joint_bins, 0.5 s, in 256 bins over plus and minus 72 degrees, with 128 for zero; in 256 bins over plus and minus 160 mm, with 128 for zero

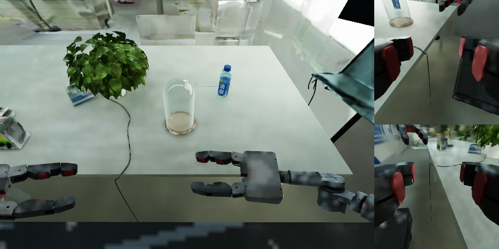R joints 115 -54 27 69 -29 48 -124, 454 -43 107, 17 97 -19, 99 -17 0, 106. L joints 4 -10 47 -80 8 -76 -44, 385 400 139, 29 -87 -41, -95 -32 0, 106. Torso joints 556. Base. Head 0 49. Camera 136 -1 747, 66 0 -75, 0 -100 0

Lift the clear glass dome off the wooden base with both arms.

128 128 128 128 128 128 128 255 128 128 128 128 128 128 128 255 128 146 119 128 128 128
